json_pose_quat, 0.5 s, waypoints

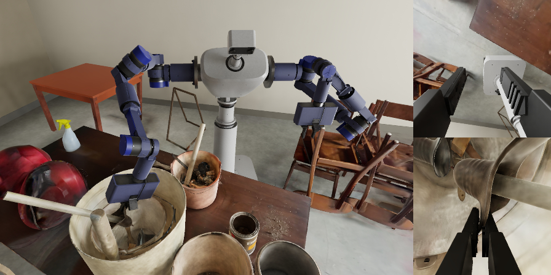R 789 -442 218, 5 -47 -88, 50 -75 43, 3. L 500 299 316, 0 0 -100, 0 -100 0, 35. Base. Camera 1304 -164 862, -83 2 -56, 2 100 0
{"right": {"position": [0.789, -0.442, 0.218], "rotation": [0.240, 0.935, 0.257, -0.040], "gripper": 0.003}, "left": {"position": [0.500, 0.299, 0.316], "rotation": [0.000, -1.000, 0.002, 0.001], "gripper": 0.035}, "base": [0.000, 0.000, 0.000]}

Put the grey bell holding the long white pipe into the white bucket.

{"right": {"position": [0.788, -0.442, 0.192], "rotation": [0.240, 0.935, 0.257, -0.041], "gripper": 0.000}, "left": {"position": [0.499, 0.299, 0.316], "gripper": 0.034}}
